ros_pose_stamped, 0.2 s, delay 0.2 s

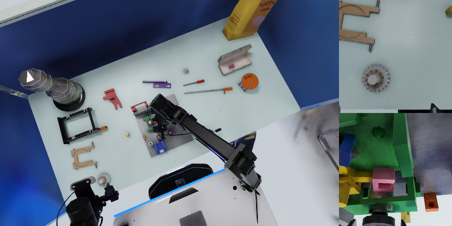R 405 1 65, 12 49 -87, -97 25 1, 37. L 230 272 194, 47 -1 -88, -2 -100 0, 79. Camera 284 -35 968, 14 -6 -99, -37 -93 0
right_pose: {position: {x: 0.4047, y: 0.0011, z: 0.0649}, orientation: {x: -0.591, y: 0.764, z: 0.162, w: 0.203}}
right_gripper: {position: 0.0368}
left_pose: {position: {x: 0.2297, y: 0.2720, z: 0.1937}, orientation: {x: 0.971, y: -0.010, z: 0.240, w: 0.004}}
left_gripper: {position: 0.0786}

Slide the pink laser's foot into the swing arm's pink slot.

right_pose: {position: {x: 0.4000, y: -0.0181, z: 0.1011}, orientation: {x: -0.590, y: 0.764, z: 0.163, w: 0.205}}
right_gripper: {position: 0.0377}
left_pose: {position: {x: 0.2296, y: 0.2718, z: 0.1936}, orientation: {x: 0.971, y: -0.010, z: 0.240, w: 0.004}}
left_gripper: {position: 0.0787}
